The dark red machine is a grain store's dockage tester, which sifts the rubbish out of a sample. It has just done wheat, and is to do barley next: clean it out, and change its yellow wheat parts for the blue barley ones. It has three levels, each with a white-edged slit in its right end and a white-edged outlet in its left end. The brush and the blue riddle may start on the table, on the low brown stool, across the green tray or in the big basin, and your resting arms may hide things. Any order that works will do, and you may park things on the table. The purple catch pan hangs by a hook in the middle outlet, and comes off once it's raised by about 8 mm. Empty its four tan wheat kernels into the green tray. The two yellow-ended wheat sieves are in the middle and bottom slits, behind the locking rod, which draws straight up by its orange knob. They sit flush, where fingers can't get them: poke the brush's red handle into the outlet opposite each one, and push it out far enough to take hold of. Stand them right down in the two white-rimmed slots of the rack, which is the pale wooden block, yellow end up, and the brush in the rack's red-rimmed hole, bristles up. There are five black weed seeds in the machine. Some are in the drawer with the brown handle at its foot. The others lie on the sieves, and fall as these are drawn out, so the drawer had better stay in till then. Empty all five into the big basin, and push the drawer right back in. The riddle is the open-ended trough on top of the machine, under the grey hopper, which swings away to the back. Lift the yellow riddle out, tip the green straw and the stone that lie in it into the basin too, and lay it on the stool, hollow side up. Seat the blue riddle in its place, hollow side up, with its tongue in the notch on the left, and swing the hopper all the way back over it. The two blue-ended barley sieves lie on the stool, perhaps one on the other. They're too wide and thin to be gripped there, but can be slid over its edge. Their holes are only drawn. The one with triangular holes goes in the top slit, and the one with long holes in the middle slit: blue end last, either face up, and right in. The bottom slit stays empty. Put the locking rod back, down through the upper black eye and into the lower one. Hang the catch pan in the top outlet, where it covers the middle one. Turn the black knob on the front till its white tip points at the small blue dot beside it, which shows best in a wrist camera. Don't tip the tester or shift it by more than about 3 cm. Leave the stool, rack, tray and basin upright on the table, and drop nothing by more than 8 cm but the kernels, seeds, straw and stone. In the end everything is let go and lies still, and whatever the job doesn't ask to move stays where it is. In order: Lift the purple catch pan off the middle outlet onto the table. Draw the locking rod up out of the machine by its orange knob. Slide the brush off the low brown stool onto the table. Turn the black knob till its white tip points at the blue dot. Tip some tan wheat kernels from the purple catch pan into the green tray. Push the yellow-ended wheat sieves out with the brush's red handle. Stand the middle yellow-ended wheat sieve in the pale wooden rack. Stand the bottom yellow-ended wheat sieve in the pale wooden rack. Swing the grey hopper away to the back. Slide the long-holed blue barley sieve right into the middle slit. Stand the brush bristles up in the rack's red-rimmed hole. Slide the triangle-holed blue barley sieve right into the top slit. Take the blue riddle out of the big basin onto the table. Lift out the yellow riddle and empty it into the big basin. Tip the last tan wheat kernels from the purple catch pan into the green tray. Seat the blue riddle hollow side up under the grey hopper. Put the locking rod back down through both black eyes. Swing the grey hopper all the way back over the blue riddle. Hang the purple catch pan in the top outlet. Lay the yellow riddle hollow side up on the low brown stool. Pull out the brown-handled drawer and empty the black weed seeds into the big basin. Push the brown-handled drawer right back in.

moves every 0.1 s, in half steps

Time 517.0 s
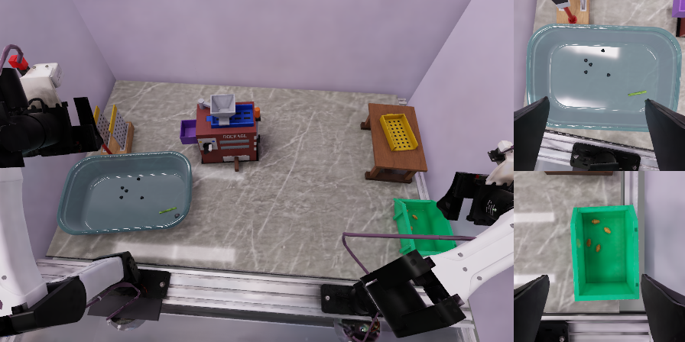C561 R618656316505572570600501492085 L407632340493569572599499511086

L510508487496502498500
L505506491
L502504496
L496504500
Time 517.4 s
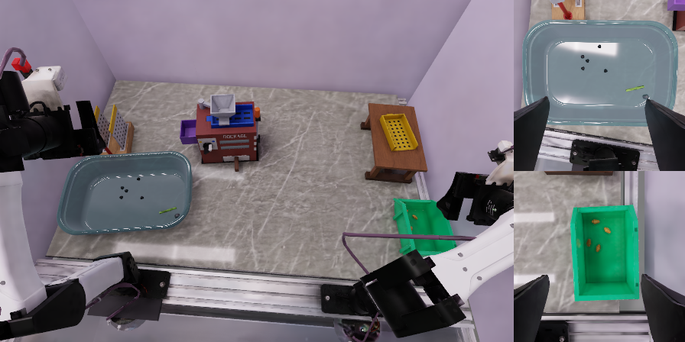C561 R618656316505572570600501492085 L408632339495570572600498509086

L496506502
L496508502
L496506502
L497504504
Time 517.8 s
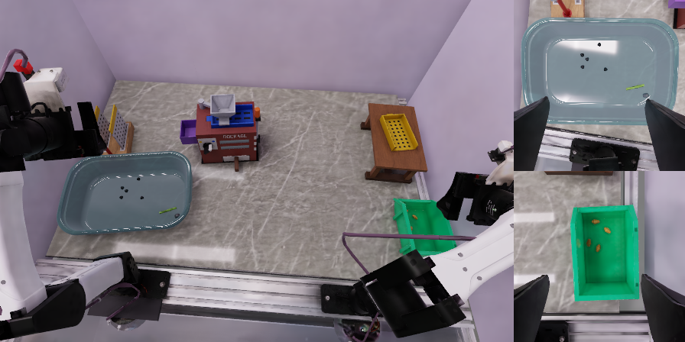C561 R618656316505572570600501492085 L408633339495571571600498509086

L498500504
L498498504
L498498504
L498498504
L498498504
